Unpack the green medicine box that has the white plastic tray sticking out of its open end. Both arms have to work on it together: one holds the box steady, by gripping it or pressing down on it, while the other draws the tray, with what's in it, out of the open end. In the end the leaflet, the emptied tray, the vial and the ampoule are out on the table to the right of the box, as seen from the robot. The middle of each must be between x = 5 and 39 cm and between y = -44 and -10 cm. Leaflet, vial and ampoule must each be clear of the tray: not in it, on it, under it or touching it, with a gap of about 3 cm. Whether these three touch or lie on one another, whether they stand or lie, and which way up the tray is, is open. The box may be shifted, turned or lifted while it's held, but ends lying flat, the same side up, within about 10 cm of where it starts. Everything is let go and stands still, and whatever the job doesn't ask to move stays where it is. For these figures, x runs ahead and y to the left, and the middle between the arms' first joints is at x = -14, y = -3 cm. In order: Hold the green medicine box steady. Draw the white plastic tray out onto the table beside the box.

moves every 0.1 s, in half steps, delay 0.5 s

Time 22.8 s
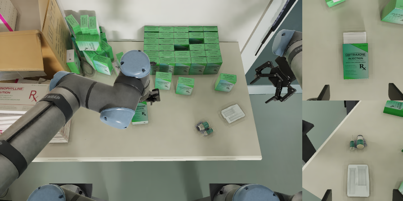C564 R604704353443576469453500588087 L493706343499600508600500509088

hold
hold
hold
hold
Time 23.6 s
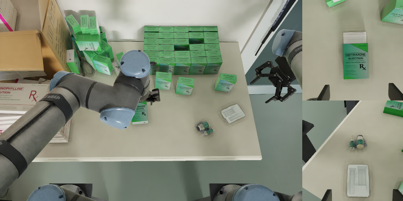C564 R604704353443576469453500588087 L493706343499600508600500509088

done
